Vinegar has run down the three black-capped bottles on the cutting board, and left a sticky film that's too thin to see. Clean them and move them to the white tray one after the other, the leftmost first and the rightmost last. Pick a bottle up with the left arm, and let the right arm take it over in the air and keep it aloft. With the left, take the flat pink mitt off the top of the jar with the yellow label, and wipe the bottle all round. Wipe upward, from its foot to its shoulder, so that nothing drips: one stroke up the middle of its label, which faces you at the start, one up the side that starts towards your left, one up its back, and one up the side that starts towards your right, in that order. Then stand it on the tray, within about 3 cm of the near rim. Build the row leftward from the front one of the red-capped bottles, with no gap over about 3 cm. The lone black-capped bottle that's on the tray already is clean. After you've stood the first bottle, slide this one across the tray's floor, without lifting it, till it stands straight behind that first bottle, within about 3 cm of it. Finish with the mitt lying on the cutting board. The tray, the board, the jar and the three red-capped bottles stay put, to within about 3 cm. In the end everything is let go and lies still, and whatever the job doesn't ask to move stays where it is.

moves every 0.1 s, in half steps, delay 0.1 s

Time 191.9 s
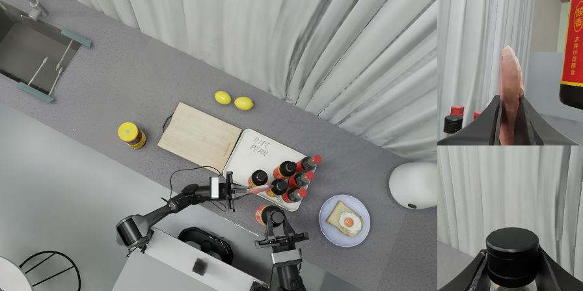C578 R536721249478495597598501522030 L530780266593463501499495400010

R452498503498472505490 L476524458486516507491
R465500503498480505490 L481510451488506502491
R472506503498484505490 L489482463491498491491
R473510505497484508490 L494460480494492485491
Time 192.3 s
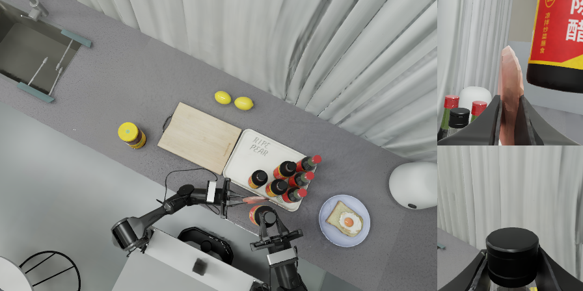C578 R533721249473495596596501528030 L527780255593464491488495401010

R475514504497484511490 L498442505497486477491
R477512503498486510490 L499424514500486470491
R478508500501486511490 L499428514499488471491
R477504499501488511490 L501430515499490471491
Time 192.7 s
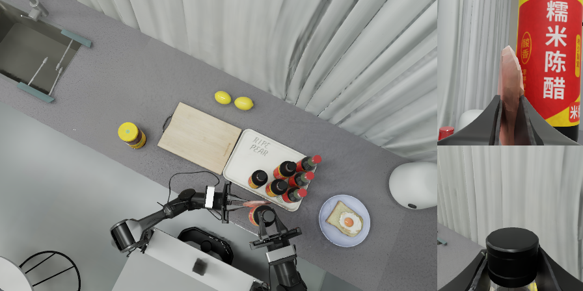C578 R533724249472497596596501529030 L527767255587452494494502400010

R477506499501488511490 L506432515499490471491
R478504498501486511490 L508448516499490476491
R479506500500488509490 L508454523496492480491
R478506500498486510490 L509456534494492480491
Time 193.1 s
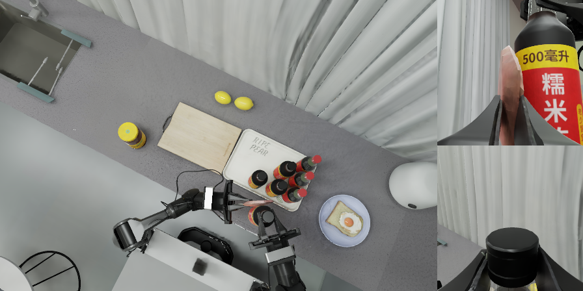C578 R532725249471496596596501529030 L528754255579439493498509400010

R483504502499490512490 L505474556493490488491
R487500500499494512490 L501496579490490494491
R503496501501506511490 L482534573488482507491
R520492503502518508490 L463562558485476515491
